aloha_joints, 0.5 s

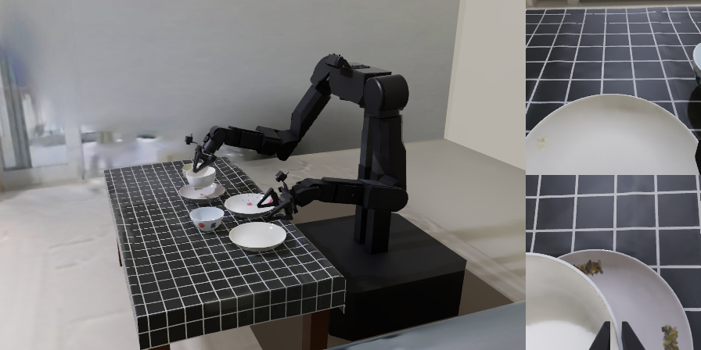R joints -29 15 12 -81 -22 -10 70, 574 -239 121, 60 7 -80, 1 -100 -8, 6. L joints -4 -5 1 105 5 0 -31, 450 230 117, 94 -1 -33, -1 -100 -1, 99. Camera 996 1682 808, -33 -88 -34, -94 35 0
[-0.061, -0.093, 0.026, 1.839, 0.092, -0.006, -0.548, 0.99, -0.514, 0.255, 0.214, -1.411, -0.376, -0.179, 1.219, 0.06]

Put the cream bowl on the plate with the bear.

[-0.057, -0.097, 0.028, 1.841, 0.095, -0.007, -0.554, 0.99, -0.461, 0.283, 0.189, -1.376, -0.410, -0.140, 1.149, 0.00]
